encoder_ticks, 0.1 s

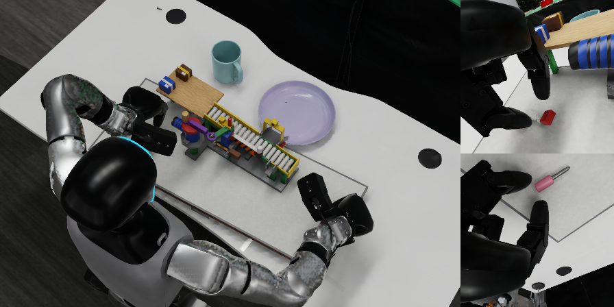R joints -31 -51 42 30 12 19 -8, 354 -237 68, 11 50 -86, 97 -23 -1, 23, tips -9 68 131, -7 101 128, -48 45 62. L joints -81 61 -128 -8 -49 33 50, 299 223 92, 0 11 -99, -99 13 1, 27, tips 5 -71 131, 6 -102 130, -40 -46 63. Camera -286 -384 1383, 42 27 -86, 55 -84 0
1698,1464,2531,2391,2183,2265,1960,23,-9,68,131,-7,101,128,-48,45,62,1132,2742,594,1955,1489,2420,2622,27,5,-71,131,6,-102,130,-40,-46,63

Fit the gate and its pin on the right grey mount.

1694,1491,2538,2415,2176,2262,1947,28,-9,69,131,-7,101,128,-48,45,62,1156,2722,606,1969,1479,2418,2646,33,5,-71,131,6,-102,130,-40,-46,63
